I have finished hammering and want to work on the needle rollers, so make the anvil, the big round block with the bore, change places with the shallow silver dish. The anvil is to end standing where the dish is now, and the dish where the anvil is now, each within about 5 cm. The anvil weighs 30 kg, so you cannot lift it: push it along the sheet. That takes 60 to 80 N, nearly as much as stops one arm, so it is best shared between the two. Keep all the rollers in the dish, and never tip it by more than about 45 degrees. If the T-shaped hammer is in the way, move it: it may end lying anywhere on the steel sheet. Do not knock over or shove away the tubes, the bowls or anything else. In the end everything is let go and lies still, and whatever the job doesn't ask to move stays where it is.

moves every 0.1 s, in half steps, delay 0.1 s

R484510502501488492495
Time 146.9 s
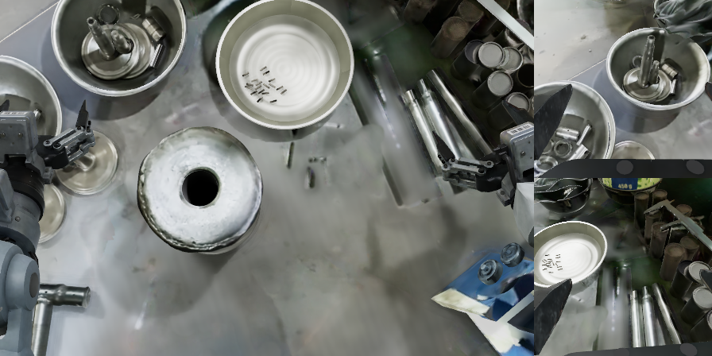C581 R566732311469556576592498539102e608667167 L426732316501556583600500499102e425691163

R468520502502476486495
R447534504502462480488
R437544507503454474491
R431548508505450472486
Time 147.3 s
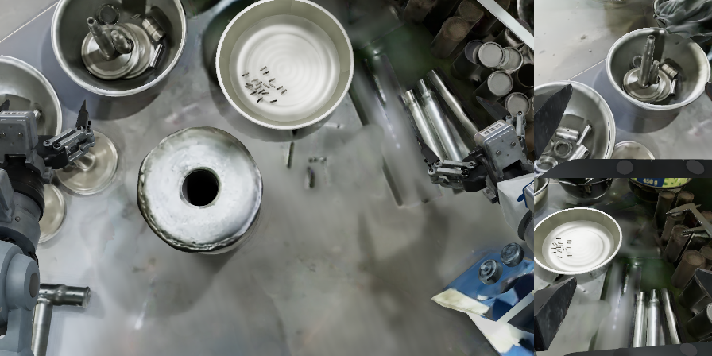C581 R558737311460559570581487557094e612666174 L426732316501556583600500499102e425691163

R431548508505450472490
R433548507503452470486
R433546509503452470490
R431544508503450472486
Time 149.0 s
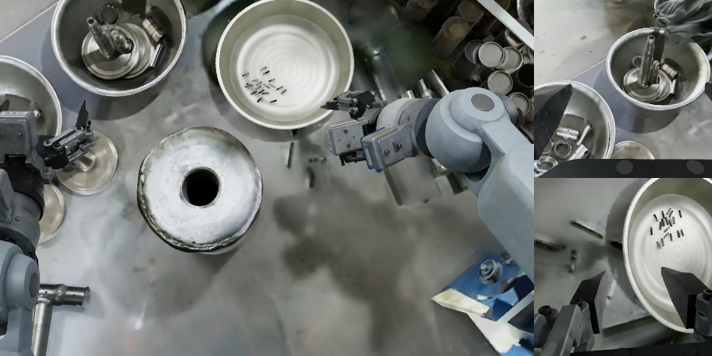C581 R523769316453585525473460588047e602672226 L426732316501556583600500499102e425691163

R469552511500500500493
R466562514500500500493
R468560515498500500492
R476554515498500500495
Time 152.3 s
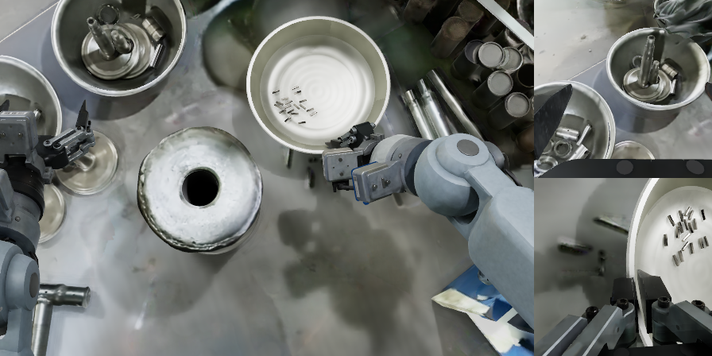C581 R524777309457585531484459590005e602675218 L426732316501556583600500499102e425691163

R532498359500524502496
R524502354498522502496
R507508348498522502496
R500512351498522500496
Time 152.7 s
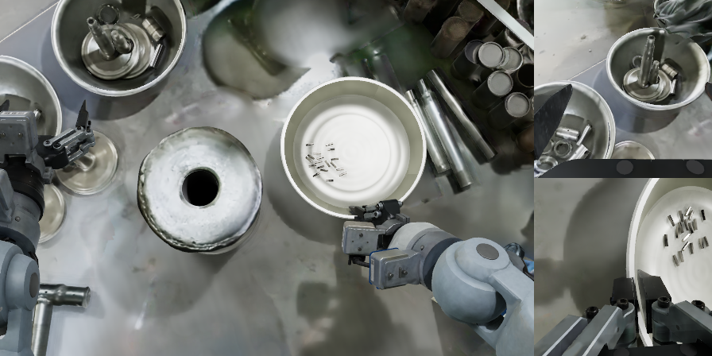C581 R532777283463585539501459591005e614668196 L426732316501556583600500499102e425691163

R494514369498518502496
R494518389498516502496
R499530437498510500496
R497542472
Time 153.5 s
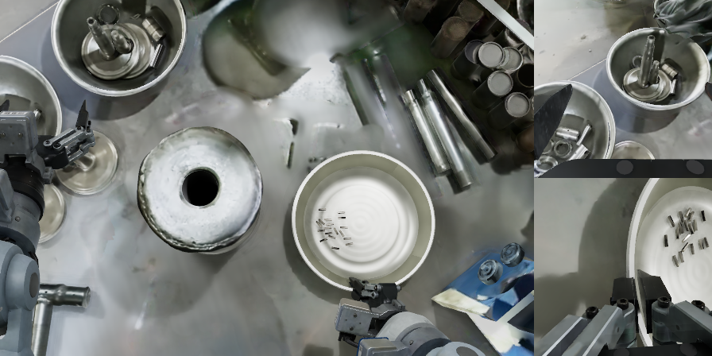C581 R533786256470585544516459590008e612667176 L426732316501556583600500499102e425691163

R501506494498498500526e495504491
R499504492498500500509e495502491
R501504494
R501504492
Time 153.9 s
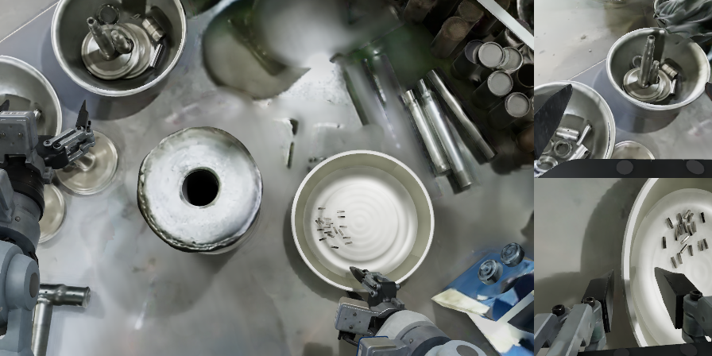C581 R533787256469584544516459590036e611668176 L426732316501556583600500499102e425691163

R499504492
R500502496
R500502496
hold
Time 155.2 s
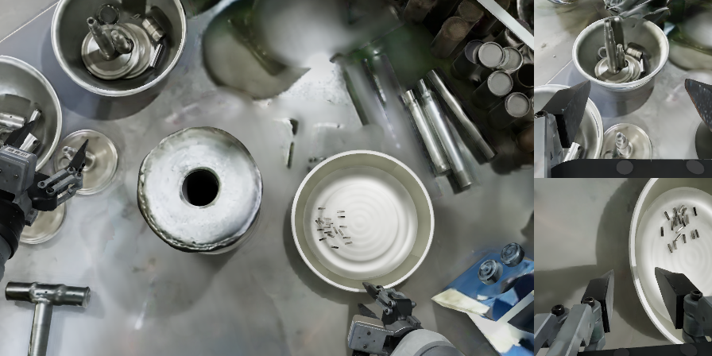C581 R536777250470585543517460590035e617660172 L431733303530556578592504462072e404679155

R400440497501516530483 L522534410497562508468e411430504
R395450504500518532488e453532455 L520532412497560510478
R388458512500520532484e439542455 L525534418499560508469
R392464514498520532489 L527536424499560506479
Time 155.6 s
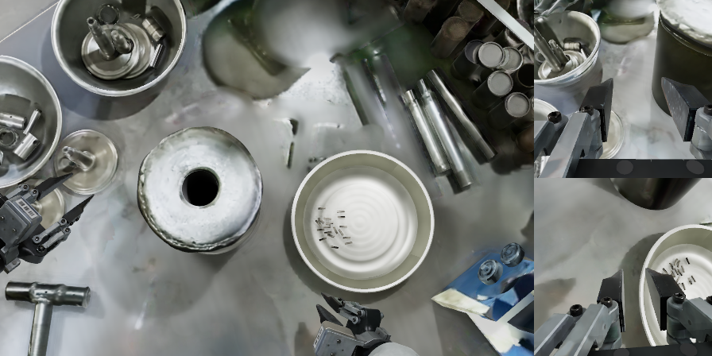C581 R519767248459579547532465588020e613661166 L437738287555557560570507429040e388667155

R389474520500520534485 L530546433499560508479
R388484526500520532491 L533550441499562508488
R392502528498518532500 L542552452499560506489
R393508536498518532500 L544556463501560506493
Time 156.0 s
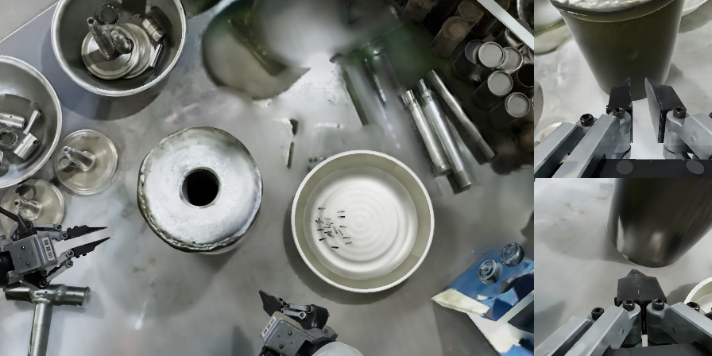C581 R494761253448567554554477581000e596672159 L446747270575561526525510404011e384666167

R411520538499518526500 L553560480500542504491
R420522535499516524500 L557564496500522502495
R443520526500510518500 L550554502500510500500
R462516520499506512500 L537542508
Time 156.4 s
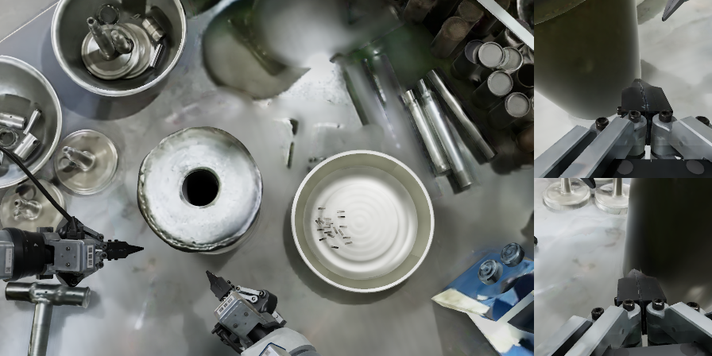C581 R476764259443556560567489574000e581681159 L457759266578563506498511401000e389673180

R483508512e496512522 L515520510
R493500507e508506517 L506506505
hold
hold
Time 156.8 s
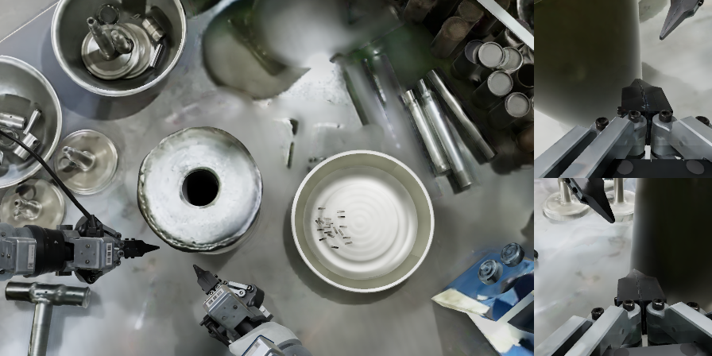C581 R472765261442555561568492573000e578683162 L460763267578563505498511401000e393676182

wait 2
R503500512 L507500509
R504500523 L514500516
R507496527 L518494520
R511492525e517504526 L514488520
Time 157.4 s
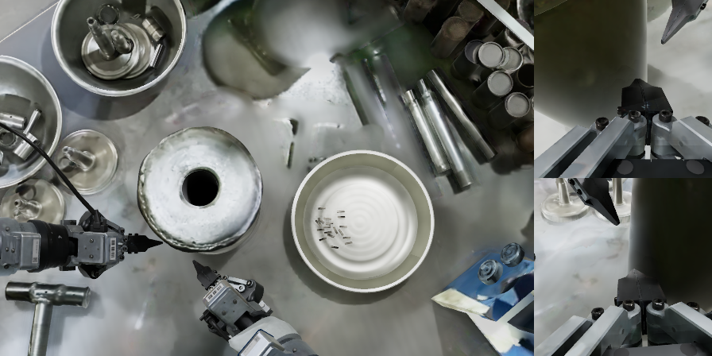C581 R472765263442555560568492573000e578684163 L461763269578563505498511401000e393676184

R511490523e521502527 L512486517
R504486523 L512486517
R500486518 L513488513
R502488516 L513488513
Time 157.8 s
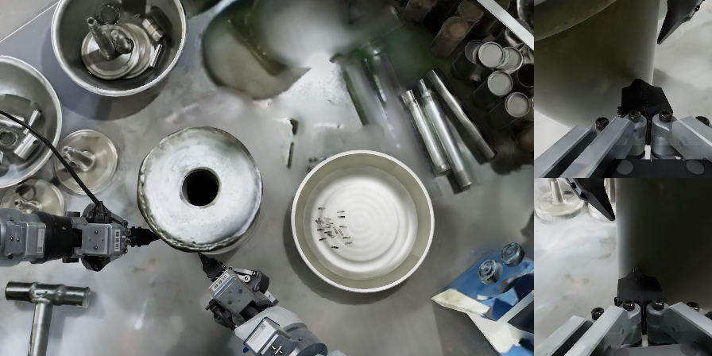C581 R474766266442556559568493573000e580684167 L462762271577564504497510401000e394677186

R502488516 L513488513
R502488516 L513488511
R502488516 L513488511
R502488516 L513488513
R502488514 L513488513
R502488514 L513488511
R502488514 L513488511
R500490514 L513488513
R500490514 L513488513
R502490514 L513488511
R502490514 L513488511
R500490514 L513488513
R500490514 L513488513
R502490514 L513488511
R509486529 L518482522
R515482542 L523474533
R520478553 L530468542
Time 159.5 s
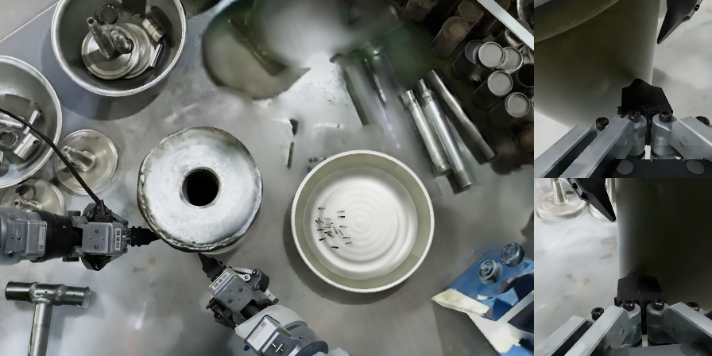C581 R474765266441556558567494574000e581684168 L462762271576565503497509400000e394677186

R525474563506506499500 L535462550505498494500
R527472567508508499500 L538460555507496495500
R530470572510508499500e513504530 L540458559509496493500
R530470572512508499500e513504530 L542458559511496491500
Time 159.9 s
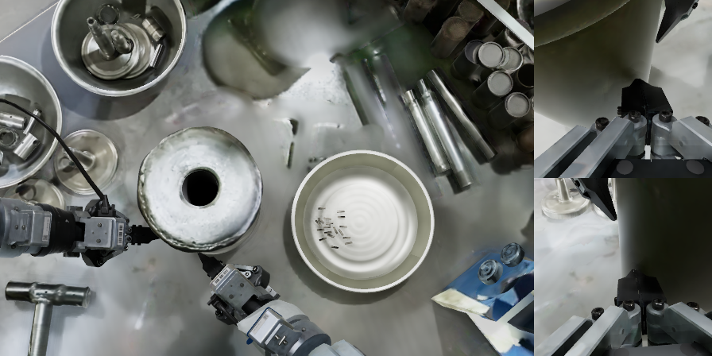C581 R474765266439558555565497576000e582685169 L462762271574567499495504400000e394677189

R530470574514508498500 L542458559513496489500
R532470576512510497500 L542458561513494489500e503498525
R532470576512512497500 L543458563513494489500e503498527
R533470580514512498500 L545458565511494489500
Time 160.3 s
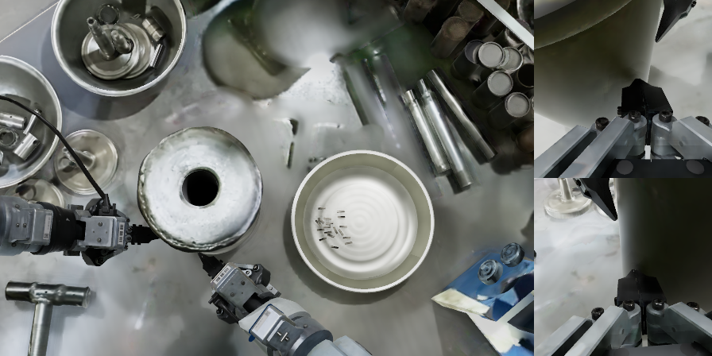C581 R474765266439558553564497577000e584685171 L462762271574567498494504400000e394676190

R535470582514512500500 L547458568513494489500
R537470585514512500500 L548458572513494489500
R539470587514512498500 L550458574513494489500
R540470591514512498500 L552458578513494489500
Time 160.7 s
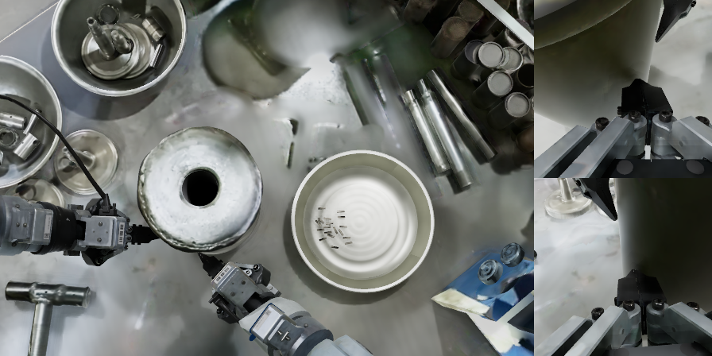C581 R474765266438558553564498577000e584685172 L462762271574567498494504400000e393676190

R542470593514512498500e507506529 L553458582513494489500
R544470597514512498500e509506531 L557458585513494489500
R545470602517512496500 L559458589511494489500
R549470606517514496500 L562456593511494489500
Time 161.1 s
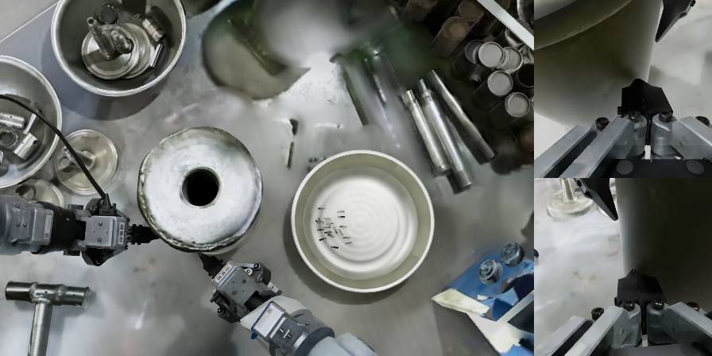C581 R474765266438558552563499577000e585684173 L462762271574567498494504400000e393676190

R550470610517514496500 L564456598513494489500
R552470612516514498500 L565456600513494489500
R500500500500500500500 L500500500500500500500
L500500500500500500500
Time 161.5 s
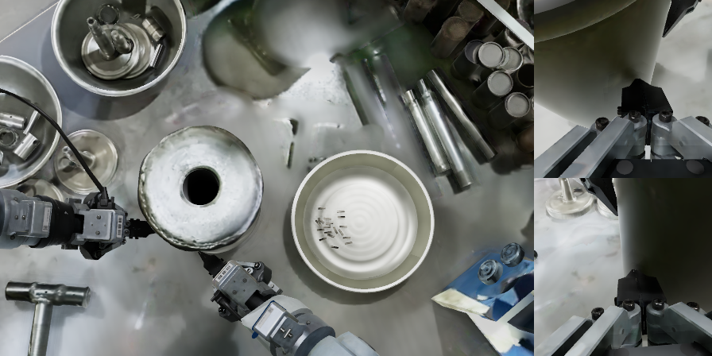C581 R474765266437558552563499577000e585684173 L460762271573568498494503400000e394676191

R500496502 L512504515
R500496502
R502498504 L493502493
R502498504
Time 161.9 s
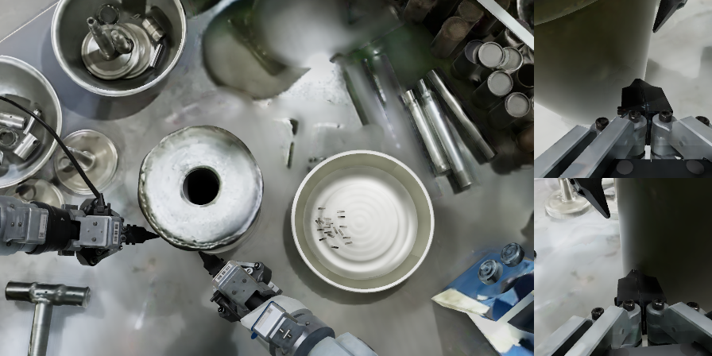C581 R474765266438558553564498577000e585684173 L460762271573568498495503400000e392675190

R505496513504502500500 L508498503502500498500
R508496521504504500500 L513494509502498496500
R514490536506506499500 L520486518505498494500
R519484548510510499500 L523482525507498493500
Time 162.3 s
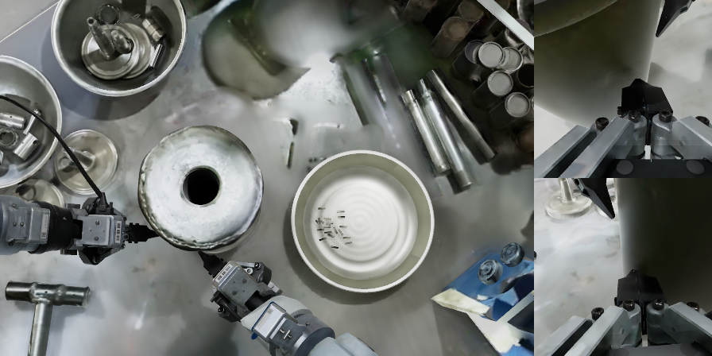C581 R474765266438558553564498577000e585684173 L461762272574567499495505400000e393675190

R524480559512512497500 L525478527507496493500
R528476570512512497500 L530472536509496493500
R532474574512512497500 L534470540509496491500e503500512
R533472580514514498500 L538468542511496489500
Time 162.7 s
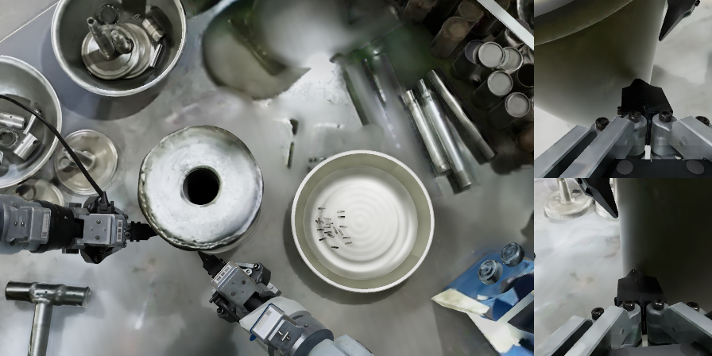C581 R474765266438557554564497577000e585685173 L462762272574567500495505400000e393676190

R533472580514514498500 L537468544511496491500
R535472580514512498500 L537468544509494491500
R535472582514512498500 L539468547509494491500
R537472585514512498500 L539468549509496491500
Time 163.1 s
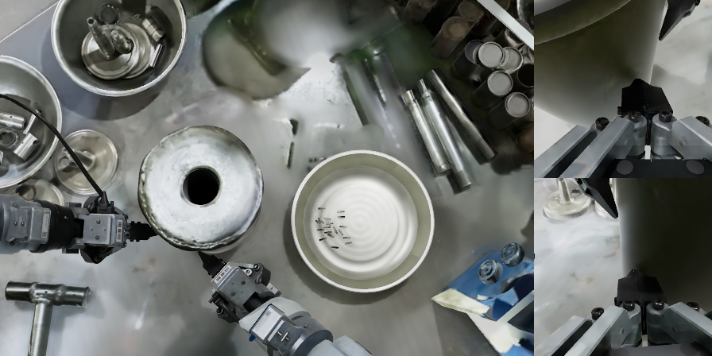C581 R474765266439557554565497576000e585685173 L462762272574567500495505400000e393675190

R537472587514512498500 L541468551509496491500
R538472589514512498500 L542466553511496491500
R540472593514512498500 L544466555511494489500
R542472595514512498500 L546466557511494489500
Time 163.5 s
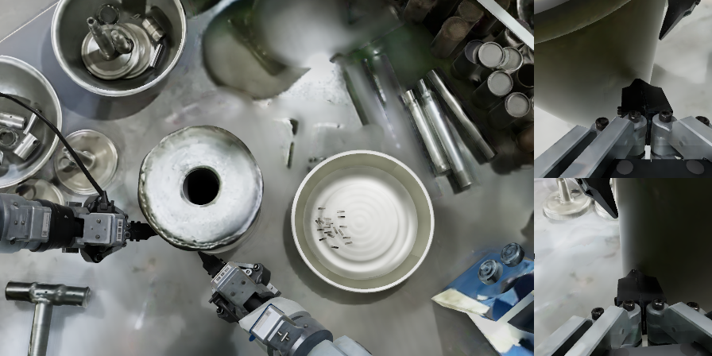C581 R474765266439557554565497576000e585685173 L462762272574567499495505400000e393675191

R543472599514512498500 L547466562511494489500
R545472602514512498500 L549466564509494491500
R500500500500500500500 L500500500500500500500
L500500500500500500500
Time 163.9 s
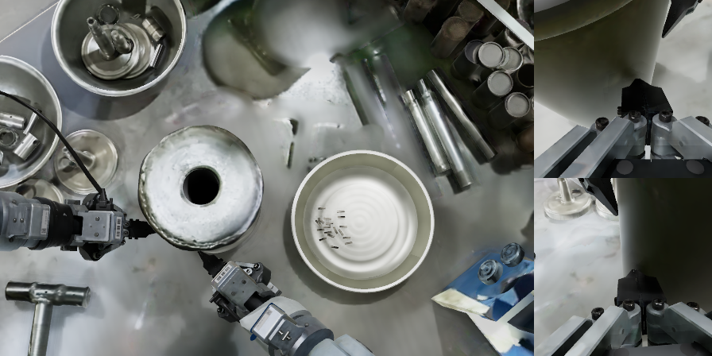C581 R474765266438557554564497577000e585685173 L460762272573568499495504400000e393675191

R500496502 L524490521505498494500
L517488512
R502498502 L500496502
R502498504
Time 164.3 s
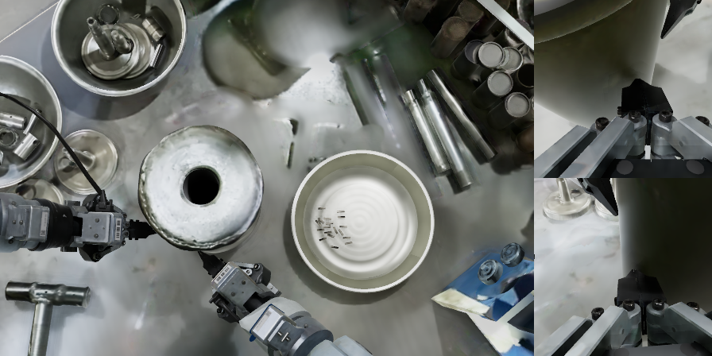C581 R474765266439557554564497576000e585685173 L461762273574567500495506400000e393675191

R505496513 L509494505
R510496521504504500500 L517490508502498498500
R516490536506506499500 L524484517505496494500
R523486549508508497500 L533474530507496491500
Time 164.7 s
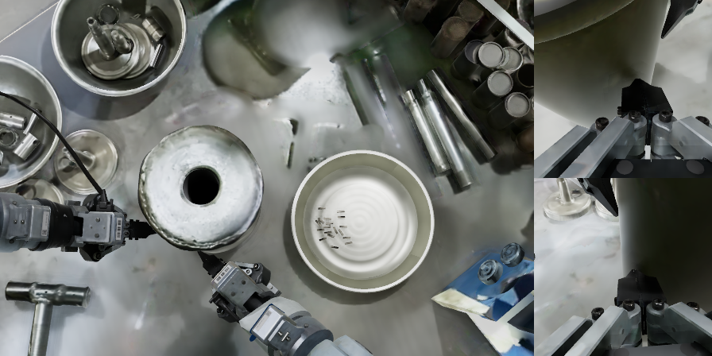C581 R474765266438557554564497577000e585685173 L461762273574568500495505400000e393675191

R528480559510510497500 L538468536507496489500
R532476570510512497500 L545462543509496489500
R534474576512512497500 L549460548511496489500
R535472582512512497500 L553456552511496487500
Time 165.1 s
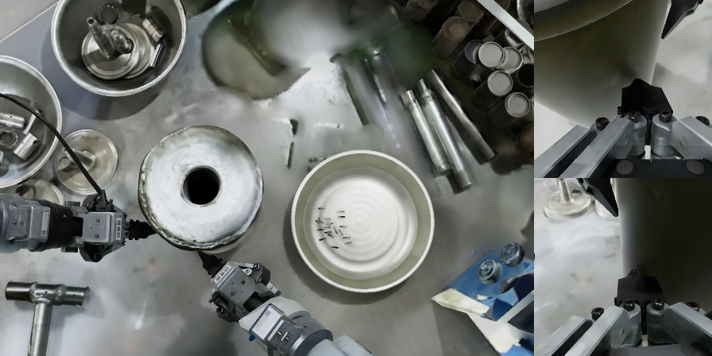C581 R474765266439557554564497576000e585685173 L461762273574568500496505400000e393675190

R537472583512512497500 L553456552511496487500
R537472583514512498500 L552458554511496487500
R537472585514512498500 L554456556511496487500
R539472587514512498500 L554456558511496487500
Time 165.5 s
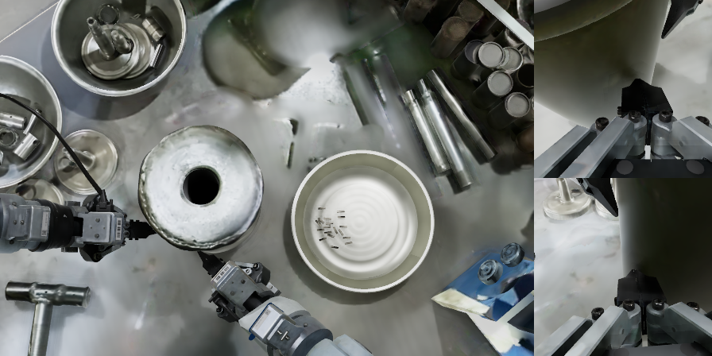C581 R474765266438558554564497577000e585685173 L461762273574568500496505400000e393675190

R540472589514512498500 L556456561511496487500
R542472591514512498500 L557456563511496487500
R544472593514512498500 L559456565511496487500
R544472597514514498500 L561456569511496487500
R545472600514514498500 L563456571511496487500
R549472604514514498500 L566456576511496487500
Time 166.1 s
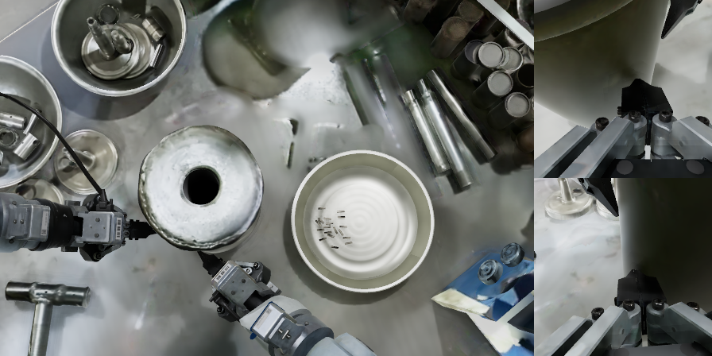C581 R474765266438558553564498577000e585685173 L461762273574567500496505400000e393675191

R550472608514514498500 L568456580511494487500
R552472610514514498500 L569456584511494487500e523508547
R556472615515514496500 L573456589511494487500e527508551
R557472619517514496500 L574456591513496489500
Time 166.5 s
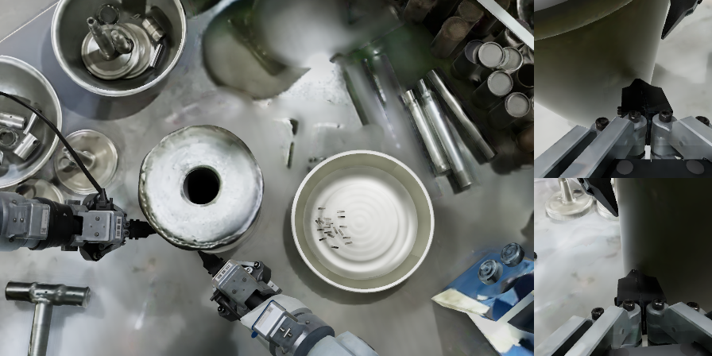C581 R474765266437558553564499577000e585685174 L461762273574567500496504400000e393675191

R557472621517514496500 L576456593513496487500
R559472623515514496500 L576456595513494487500
R561472625515516496500 L578456597513494487500
R562472628515516496500 L580456599513494487500
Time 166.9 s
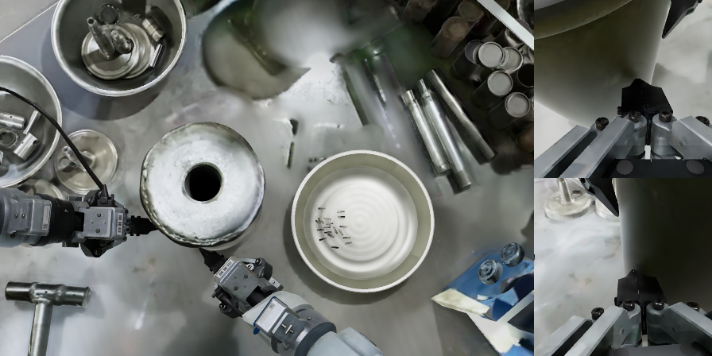C581 R474765267437558552563498577000e586685174 L462762274574567500495504400000e393675193

R564470630515516496500 L582454600513496487500
R500500500500500500500 L500500500500500500500
L500500500500500500500
R500498502 L530496523505498494500
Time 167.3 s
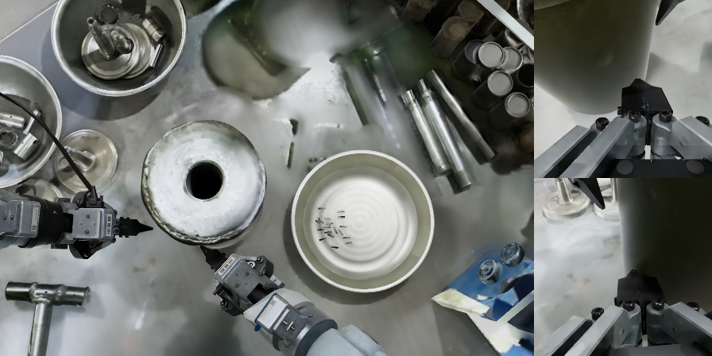C581 R475765268437558552563499577000e586685175 L458762274573569500497504400000e391674192

L526486517505500494500
R502498502 L504494502
R502498504 L506494503
R502498504 L506496503
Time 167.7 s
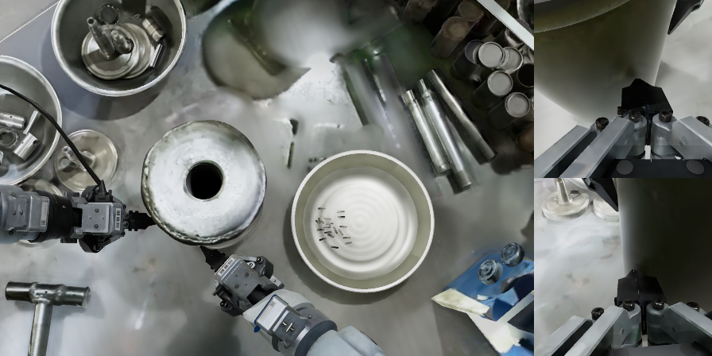C581 R475765268438558553564498577000e586685175 L461762276574567501497505400000e393675193

R507496513502502500500 L511492505
R512496521504504498500 L519490508502498496500
R518490536506506499500 L528484517505498494500
R525484551510510497500 L538476524507498491500
R527480561510512497500 L543470531509498489500
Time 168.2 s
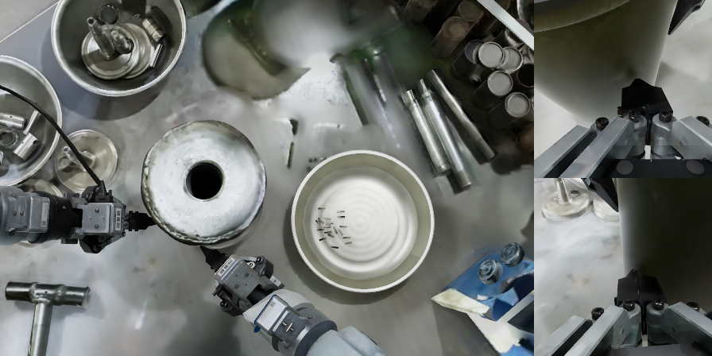C581 R475765268438558553564498577000e586685174 L461762276574568502498505400000e393675193

R532476572512514497500 L550464538509498489500
R536474576514512498500 L552462540509498489500
R537472581514512498500 L556460542511498487500
R537472583514512498500 L558458543511498487500
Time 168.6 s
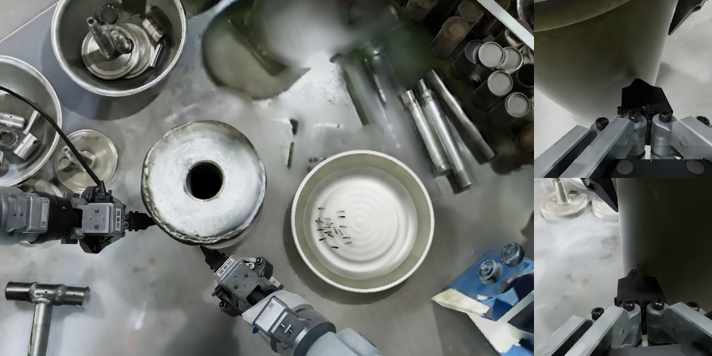C581 R475765268438558554564498577000e585685174 L461762276574567502498505400000e393675192

R537472585514514498500 L557458545511498487500
R539470587514514498500 L559456545509498487500
R540470589514512498500 L561456547509498487500
R540468591514512498500 L563454549509498487500
R542468595514512498500 L565452549511498487500
R544466597514512498500 L567452552511498487500
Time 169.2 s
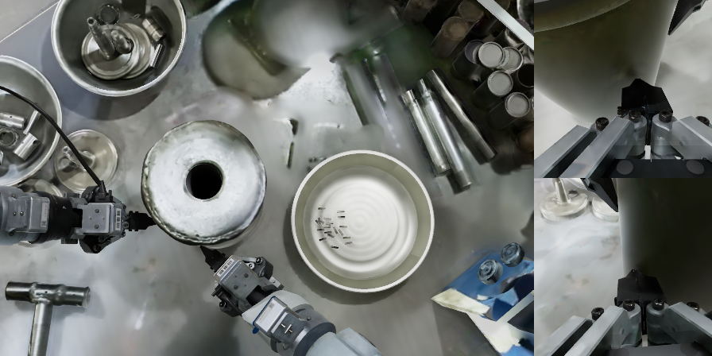C581 R475765268438558553564498577000e585685174 L461762276574568502498505400000e393675192

R545466600514514498500 L568450554511498487500
R547464604515514496500 L570448556511498487500
R546462608515514496500 L574446559511498487500
R548460612516514498500 L576444561512498485500
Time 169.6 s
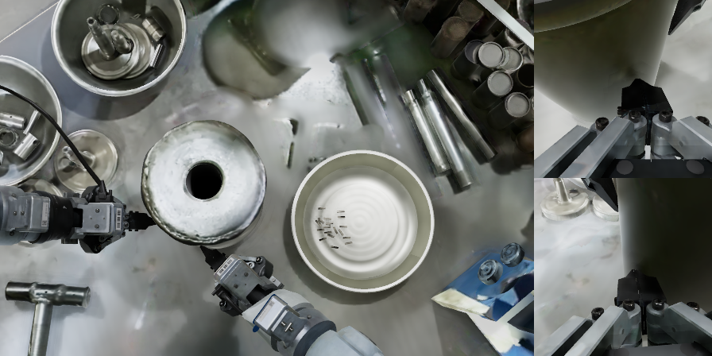C581 R475765268438558553564498577000e585685174 L461762276573568502498505400000e393675192

R551460616516514498500 L578442563512500485500
R542470593516514498500 L563456553512500485500
R534482572516514498500 L549472544514498485500
R523490547516514498500 L533484528512496485500
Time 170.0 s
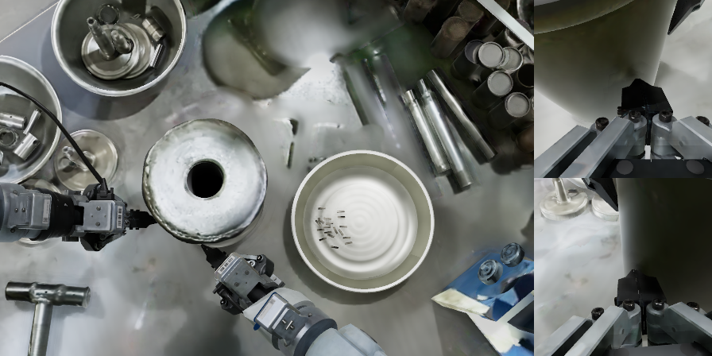C581 R475765269438558553564498577000e586685175 L461762277573568501497505400000e393675193

R500500500500500500500 L500500500500500500500
R500500500500500500500 L500500500500500500500
R508492517 L516490516
R506494515 L513492511
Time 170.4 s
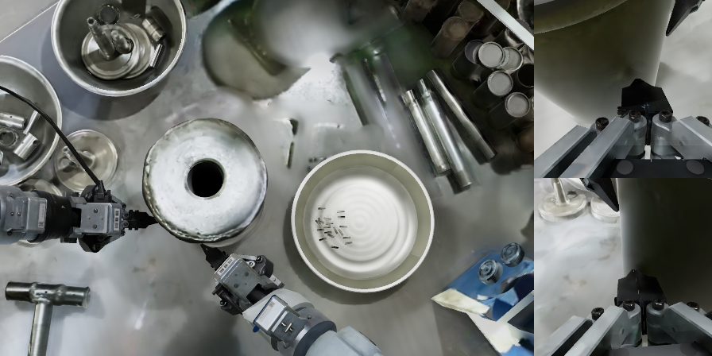C581 R475765269438557554564497577000e585685174 L461761277575566502496507400000e393675193

R506496515 L509494509
R506496515 L509494509
R506496515 L509494509
R513494528504504500500 L519488512
R522492539504506498500 L528482515504498496500
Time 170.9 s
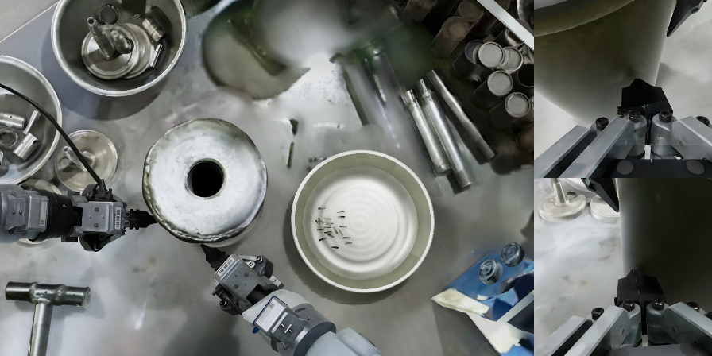C581 R475765269438557554564497576000e585685174 L462761277575566502496506400000e394675193

R530484558508508497500 L540474525507498493500
R538476579510510497500 L551464534509498489500
R546468596512512497500 L562456541509498489500
R554462611515514496500 L571450548509498487500
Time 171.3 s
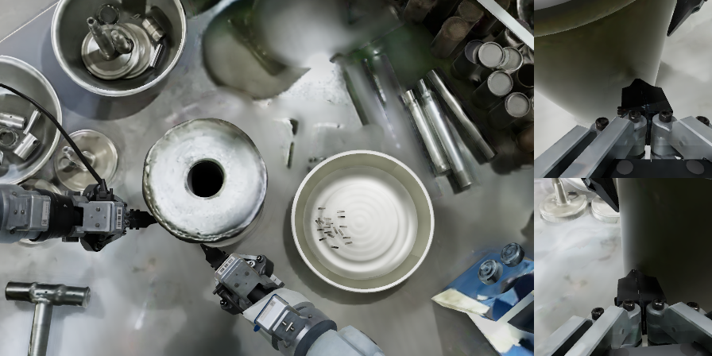C581 R475765269438557553564498577000e586685175 L461761277574568502497506400000e394675193

R555460617515514496500 L575448553511498487500
R559458625516514498500 L578444555511498487500
R559458625516514498500 L578444555512500485500
R559460623516516498500 L578446555512500485500
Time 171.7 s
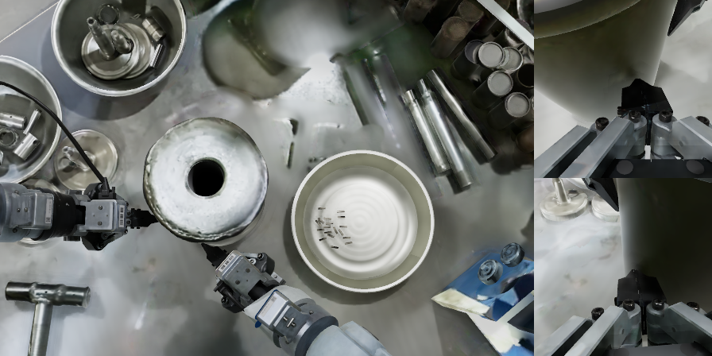C581 R475765269438558552563499577000e586685175 L462761277573569502498505400000e394675193

R500500500500500500500 L500500500500500500500
L500500500500500500500
R500496504 L509494495
R502496504 L491500487
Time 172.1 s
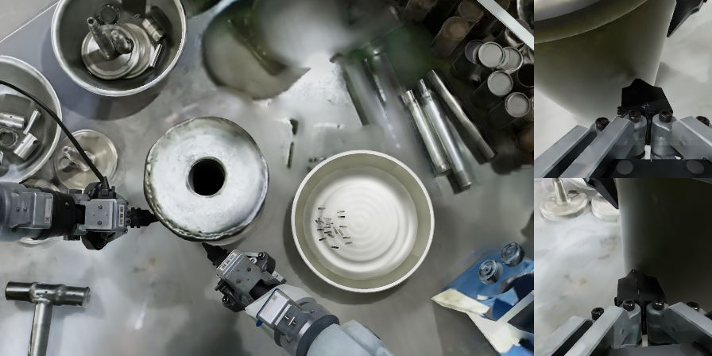C581 R476765269438558552563499577000e586685175 L462760277573568502498505400000e394675193

R501496506 L495504491
R501496506
R501496506
R501496506 L501502494506506499500
R501496506 L503502490511512495500
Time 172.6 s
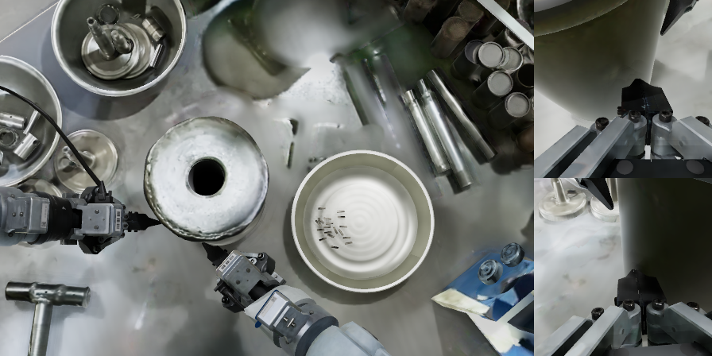C581 R476765269438558553564498577000e586685175 L461760276573568502497506400000e393675191

R501496506 L508508485519518492500
R501496506 L512514481525522491500
R501496506 L514516483519520492500
R501496506 L513514489513516493500
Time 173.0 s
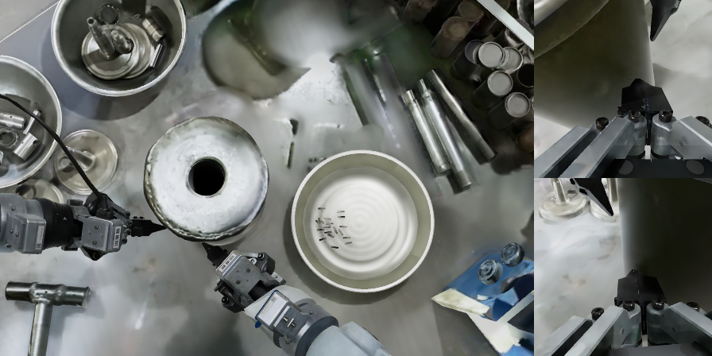C581 R476765269438558553564498577000e586685175 L464761274578563502484522404000e393675191

R506496517 L513502508506508497500
R511496527504504500500 L512492519
R519488544506506499500 L517480530
R529482562510510497500 L524472541
